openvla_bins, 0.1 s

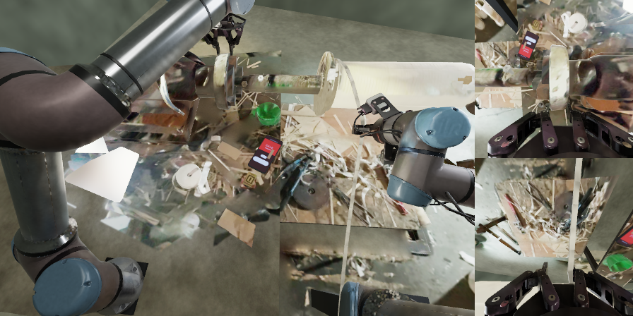R 415 -87 695, 13 -11 99, -99 -7 12, 50. L -43 -369 741, 8 41 91, -99 -7 12, 40. Camera 744, -7 -48 -88

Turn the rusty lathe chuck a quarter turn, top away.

128 128 128 128 128 128 146 129 128 134 124 127 129 2
